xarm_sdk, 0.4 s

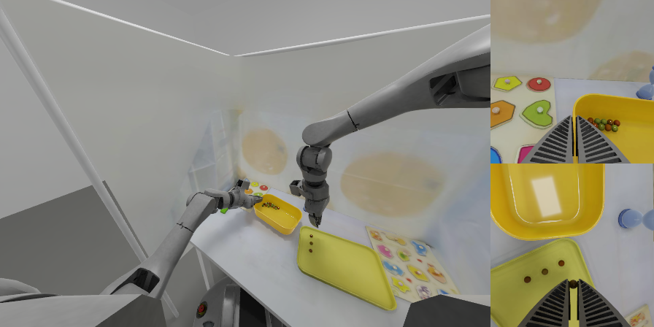R 277 -281 95, 6 -30 -95, 67 -70 26, 10. L 479 -63 53, 57 -66 -49, -68 -71 17, 4. Base. Camera -126 24 592, 89 0 -46, 0 -100 0
right.set_servo_cartesian([277.4, -280.8, 94.6, 164.8, 8.9, 41.3])
right.set_gripper_position(74)
left.set_servo_cartesian([478.8, -62.5, 53.2, 161.1, -59.0, -27.3])
left.set_gripper_position(27)
base.move(0.0, 0.0, 0.0)

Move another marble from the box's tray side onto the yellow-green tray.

right.set_servo_cartesian([265.3, -288.9, 80.3, 165.3, 9.6, 41.1])
right.set_gripper_position(44)
left.set_servo_cartesian([478.8, -62.4, 53.3, 161.1, -58.9, -27.2])
left.set_gripper_position(0)
base.move(-0.1, 0.0, 0.0)
